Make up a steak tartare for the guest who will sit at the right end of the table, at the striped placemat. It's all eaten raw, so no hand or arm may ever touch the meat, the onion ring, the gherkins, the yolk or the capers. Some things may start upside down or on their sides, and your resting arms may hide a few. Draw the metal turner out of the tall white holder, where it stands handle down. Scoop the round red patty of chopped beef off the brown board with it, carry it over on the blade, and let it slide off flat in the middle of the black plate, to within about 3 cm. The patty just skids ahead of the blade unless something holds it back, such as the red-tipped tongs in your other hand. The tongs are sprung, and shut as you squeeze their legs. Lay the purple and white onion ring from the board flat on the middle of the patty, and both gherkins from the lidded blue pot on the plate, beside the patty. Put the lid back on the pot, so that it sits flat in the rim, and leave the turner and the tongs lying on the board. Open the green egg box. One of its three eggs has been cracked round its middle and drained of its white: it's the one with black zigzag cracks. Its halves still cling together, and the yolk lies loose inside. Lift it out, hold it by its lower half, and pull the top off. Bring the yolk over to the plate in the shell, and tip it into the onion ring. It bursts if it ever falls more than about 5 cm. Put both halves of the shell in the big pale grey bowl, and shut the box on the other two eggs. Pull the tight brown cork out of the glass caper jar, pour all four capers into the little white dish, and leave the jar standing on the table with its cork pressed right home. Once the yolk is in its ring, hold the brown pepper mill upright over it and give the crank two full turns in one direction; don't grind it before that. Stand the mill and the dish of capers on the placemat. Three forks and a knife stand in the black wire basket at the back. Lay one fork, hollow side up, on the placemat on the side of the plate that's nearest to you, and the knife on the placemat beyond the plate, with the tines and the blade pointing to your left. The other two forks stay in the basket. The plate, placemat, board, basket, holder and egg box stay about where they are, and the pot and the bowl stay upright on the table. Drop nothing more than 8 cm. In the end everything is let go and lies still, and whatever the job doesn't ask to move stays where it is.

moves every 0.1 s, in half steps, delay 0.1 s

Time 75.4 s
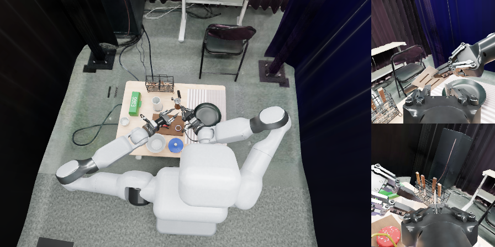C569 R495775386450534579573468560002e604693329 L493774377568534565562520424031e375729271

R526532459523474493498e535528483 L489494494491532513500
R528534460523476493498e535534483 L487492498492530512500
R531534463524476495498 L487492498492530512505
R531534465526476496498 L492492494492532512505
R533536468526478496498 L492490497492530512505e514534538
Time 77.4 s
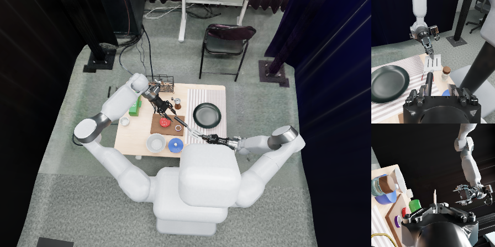C569 R522794343403492522512403520002e626715313 L488772361560569460453490412045e393712317

R513502491509498498498e528514465
R513498491511498498498 Le503472503
R512498492511498498498 Le503466503
R509498492510498499498 L496502501
R510500494508498501498e516510478
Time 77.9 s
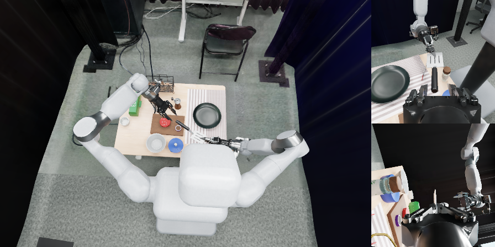C569 R525794339402492518510401511002e631717307 L488772361561568460453490412045e394707317

R510502494507498499498e517512474
R510500496507500499498 Le504478502
R507498496507500499498 Le504472502
R506500498 L496502501
hold
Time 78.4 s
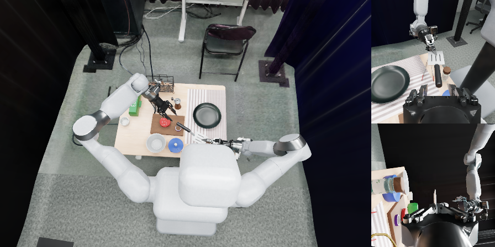C569 R527795337402492516509400505002e633718303 L488772361561569460453490412045e394704318

Re505506490
Re505506490
hold
hold
hold
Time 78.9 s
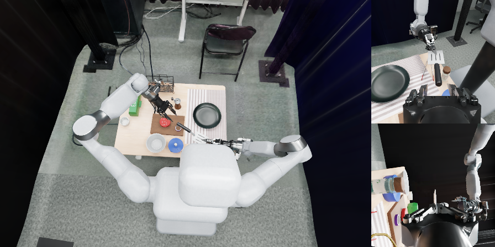C569 R528795336402492516509401505002e634718302 L488772362561569460453490412045e394704318

hold
L511510488
L521520479500498503500
L523528472
L517528477
L514524483e501492502
L512518487e503488503
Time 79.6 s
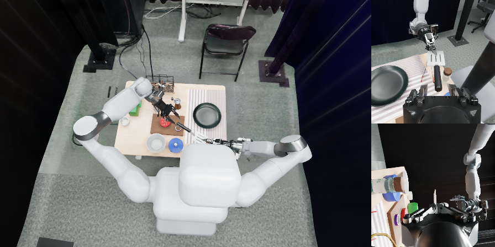C569 R528795337402492516509401505002e634718302 L494777358561569461454490412045e394704318

L509512489
L505508493
L505508493
L506510492
L508512491e504488502
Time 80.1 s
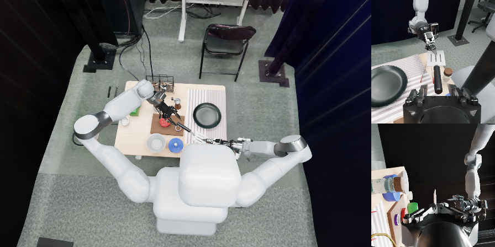C569 R528795337402492516509401505002e634718302 L496779356561569461454490412045e395703318

L506512492e504486502
L505508493
L503504495500500500460
L502502496500500500460
L500502497500500500467
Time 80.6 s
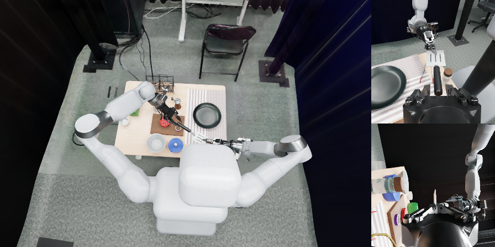C569 R528795337402492516509401505002e634718302 L497781355560569460454490412019e396702319

L499500498500498500482
L499500498500498500482
L499500498500500500482
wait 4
R498498501500498500518
R498498501500498500518
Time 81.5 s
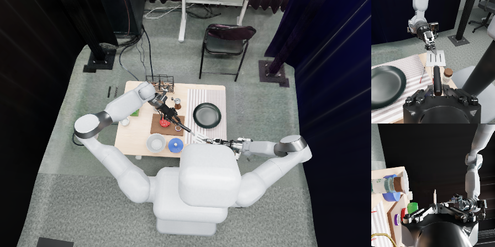C569 R528795337402492516509401505004e634718302 L497781355561569461455490412019e395702319

R500500500500500500514
hold
hold
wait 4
R524502495
R547504491
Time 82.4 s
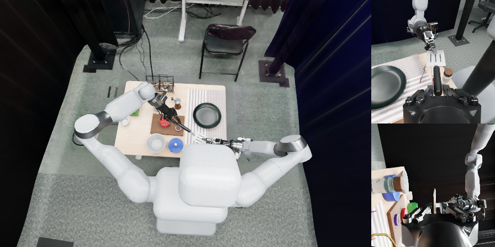C569 R528794336402491516509401505018e634718302 L497781355561569461455490412019e395702319

R566514491494504500500
R569516491489506499500e531504447
R549516492490504498500e528506450
R528516499483508499505 L473508505500494500490e487492485
R517518498472512501505 L444514509501488502490e471494467
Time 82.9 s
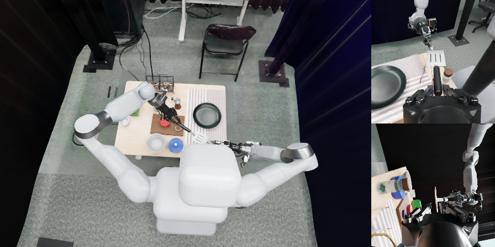C569 R542797334403493521510401514020e640719292 L495781355561569461455490411019e394702317

R515520490470512499507 L428518512501486502490
R511518488473510499505e515498468 L433516511503486500490
R509512495477510501500e512500471 L433518511501486502490
R509512495480510501500 L431518509501486502490
R508512493477508501500 L430518511503486500490
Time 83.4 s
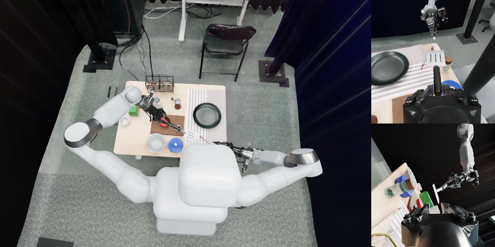C569 R546802333405500533513407536026e643718286 L477786358565570471467491406019e386703306

R509514492476508500500 L430518511503486500490
R510514494479508500506 L431520512500486500490
R510512494477508501506 L431520512500486500490
R510514494477510501505 L430520511501484502490
R509512495479510500505 L428520509501484502490
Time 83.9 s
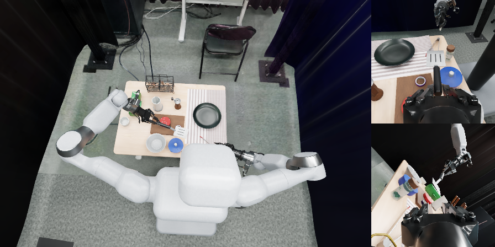C569 R549806332409507540517417554032e644716282 L460790360568571480478493403019e380705296

R506514492477508501500 L430520511501486502490
R508512493477508501500e500486500 L428520512501486502490
R509514492479508500500e500484500 L430520511501486502490e487516466
R509512492479508500500 L427520510501486502490e488518468
R509512495477510501500 L431516512502484499490
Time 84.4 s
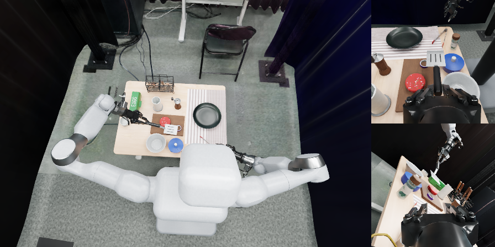C569 R552811330412516546522430568035e645713279 L442795363569572489490495401019e377707288

R509512495477510501506 L430518513503484500490
R508512493477508501506 L428518512503486500490
R509512492477508501500 L428518512501486502490
R508512493479508500505 L430520511500484500490
R509512495479508500500 L430520511502484499490
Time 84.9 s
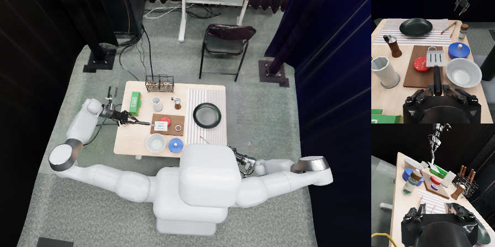C569 R555815329417527549529446579041e646710277 L424799366570572500502497400019e375709283

R509510495479508503500 L427520510501484502490
R509510495479510503500 L427520510501484502490
R508512493479508500500 L433518511501486502490
R506510495483506499500 L438518508501488502490
R506506498489506499500e504496478 L453512507500490500490
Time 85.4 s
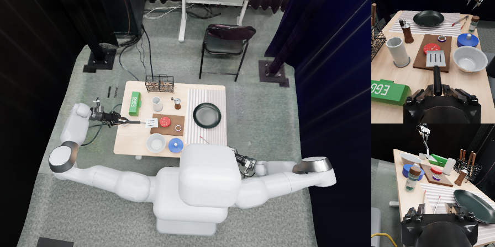C569 R557818328420535549536461585043e646707275 L409802368569572509513499401019e375709282

R508512493480508501506e507496468 L476508503
R513516497470512502506 L494504502
R513514497472512501507
R510512494476510500505e506498458
R508512493482508500500e510508444
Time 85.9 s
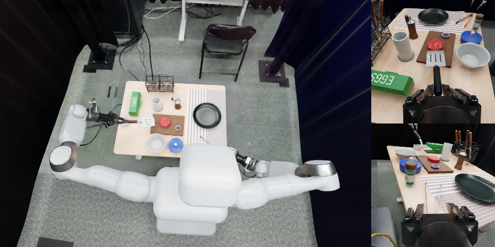C569 R561824325426548547545484588051e647705270 L404804369568572511517499401019e375710282

R503500503491506502500
R501500504493504501500
R504506502489504499500
R507508496486506499500e503512455
R506506498487506500500e504516444
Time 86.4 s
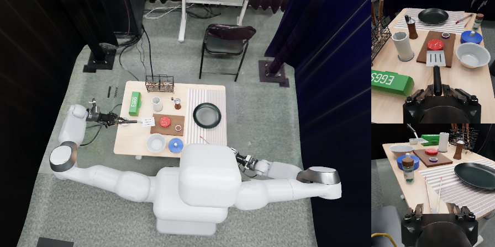C569 R562825325428552545549492587052e648705263 L404804369568572511517499401019e375710282

R503502503490506504500
R501498504
Re501504489
hold
hold
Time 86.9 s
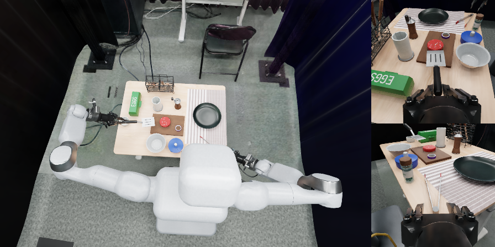C569 R563826325429554544552499585052e648707259 L404804369568572511517499401019e375710282

hold
hold
R485514510
R470526521
R462532514e485514590
R472528511e490524543
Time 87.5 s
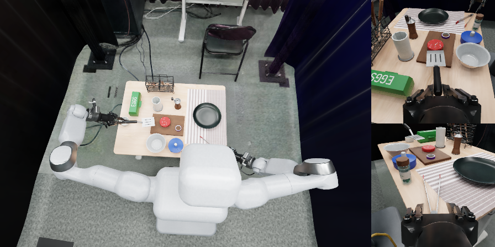C569 R558830328428554544552498586052e646706275 L404804369568572511517499401019e375710282

R478520514
R481516511
R485514510
R492508507e500510497
R495506507e504510489
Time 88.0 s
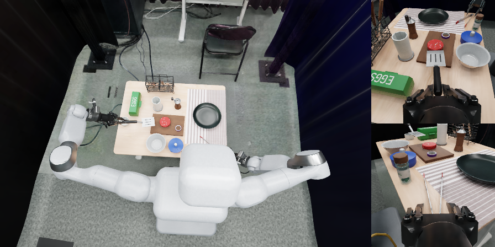C569 R553834330428554544552498586052e644710283 L404804369568572511517499401019e375710282

R494508508
R491508508
R491508508
R491508508
R494504505e502508496
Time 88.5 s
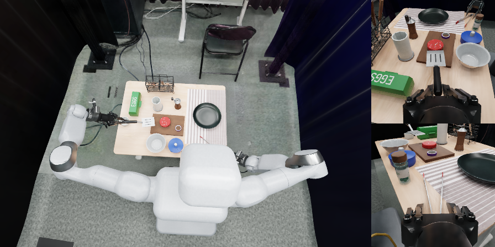C569 R551835332429554544552498586052e644713284 L404804369568572511517499401019e375710282

R498500504500500500460e505504488
R501500502499500498460
R501500502502500499465
R500500503500500500482
R498498501500500500491
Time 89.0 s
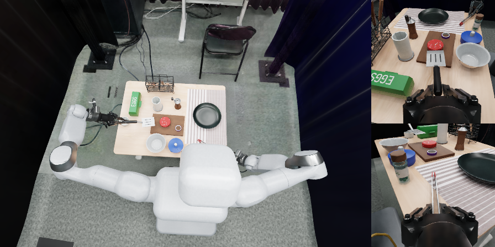C569 R551836332429555544551498586015e644713284 L404804369568572511517499401019e375710282

R500498503500500500491
R500498503500500500491
hold
hold
hold
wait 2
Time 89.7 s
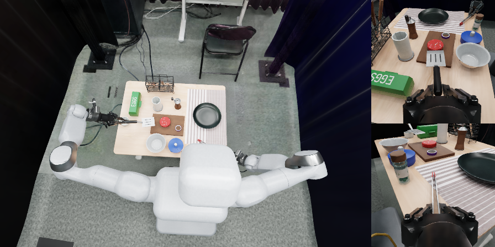C569 R551836332429555544551498586015e644713283 L404804369568572511517499401019e375710283

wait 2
R500480500 L513524512500506500490
R500458500 L524548524500512500490
R497464500 L520544520500510500490
R482462516502494499490 L502520506
R472454529499488496490 L493504501
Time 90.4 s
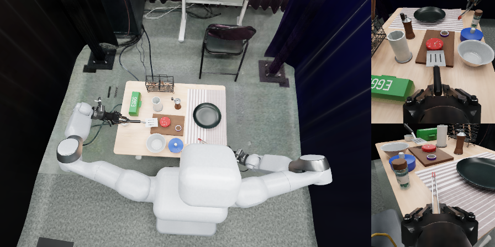C569 R550830332429556542550498587015e645710278 L408811372569572507510499401019e378712291

R473454534502492496490e504488483
R467470542500490494490e495494515
R457484548498484491490
R455482558501482492490
R459486557501482492504
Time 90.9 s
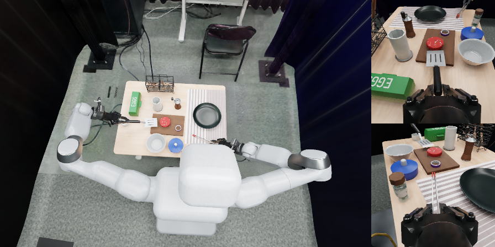C569 R541822343428561532538497592015e643706285 L408811372569572507511499401019e378712291

R460488558501482489500
R462486560501482489490
R460484558501482492506e467494560
R460486561499484490500e463496558
R459488559499484490500
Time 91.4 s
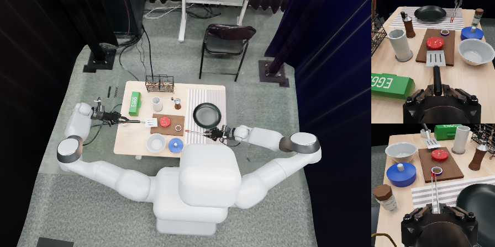C569 R530820356430569518522496598016e633703303 L408811372569572507511499401019e378712291

R458488558501484492508
R460486564499484490500
R462486560499484490500
R460484564502484490514
R461488562501484489500
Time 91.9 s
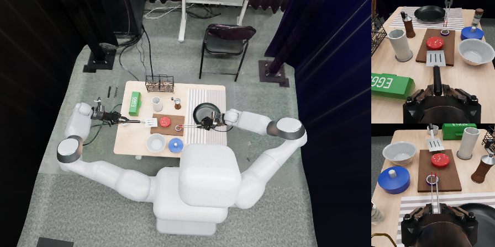C569 R520817367433574507507497600019e621700317 L408811372569572507511499401019e378712291

R462486560501486492494e447506543
R479490542502492496486e471510522
R483496533500494497490
R481498527499492496500
R477492531502492496500
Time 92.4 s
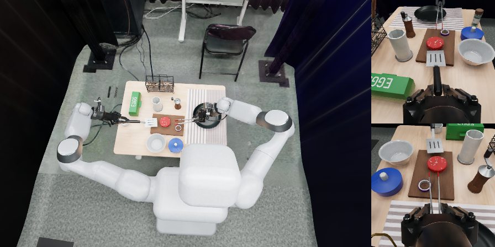C569 R512815377438578498494498600022e609700327 L408811372569572507511499401019e378712291

R484494527502496496500 Le501490504
R487496522500496497507 Le502490506
R489496518
R490496516500498500500
R492498512499498498500
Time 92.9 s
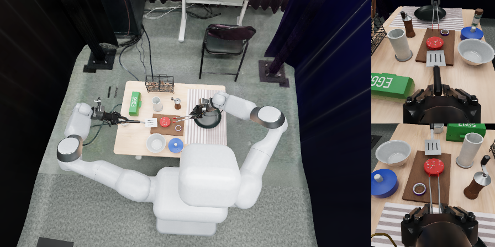C569 R509814382440580495490498599022e603700331 L408811372569572507511499401019e378711292

R491496513500498497500
R491496513502496499500
R491496511
R495498510
hold
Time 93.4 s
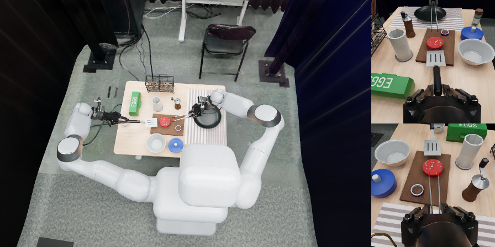C569 R507813384441581494488498599022e600701332 L408811372569572507511499401019e378711292

hold
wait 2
R493518498499500498500 L506512498
R489538494 L511522498
R492540494 L516532494
R497530497 L516536494
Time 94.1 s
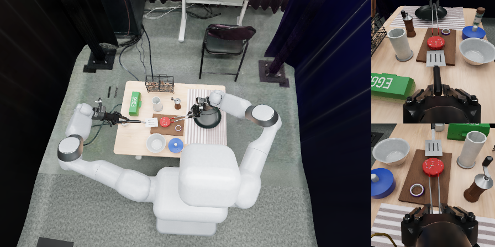C569 R505818383442581494488499599022e598703333 L409813373569572508511500401019e378712292

R500516503 L513530494
R501506502 L509522495
R504502502 L512514495
L517508496
L523506496
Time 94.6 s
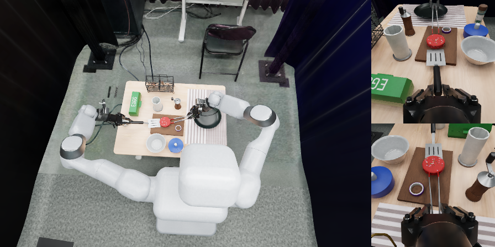C569 R505820383442581494488499599022e597705334 L413818373569572508511500401019e379713294

L527504498
L533502498
L537500500
L538500501
L538500501e498508494
